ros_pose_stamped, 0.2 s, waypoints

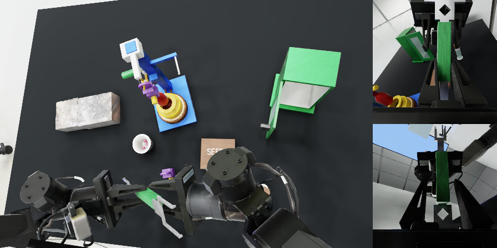R 243 -23 243, -4 97 -26, -90 -14 -41, 39. L 243 12 224, 19 -98 -7, -90 -15 -41, 18. Camera 302 -190 703, 17 24 -96, 5 -97 -23
right_pose: {position: {x: 0.2430, y: -0.0232, z: 0.2429}, orientation: {x: -0.677, y: 0.414, z: 0.337, w: 0.507}}
right_gripper: {position: 0.0386}
left_pose: {position: {x: 0.2434, y: 0.0119, z: 0.2242}, orientation: {x: 0.455, y: -0.573, z: 0.605, w: 0.314}}
left_gripper: {position: 0.0179}

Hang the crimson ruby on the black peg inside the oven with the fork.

right_pose: {position: {x: 0.2406, y: -0.0178, z: 0.2416}, orientation: {x: -0.677, y: 0.412, z: 0.345, w: 0.504}}
right_gripper: {position: 0.0403}
left_pose: {position: {x: 0.2429, y: 0.0120, z: 0.2243}, orientation: {x: 0.454, y: -0.573, z: 0.605, w: 0.315}}
left_gripper: {position: 0.0000}
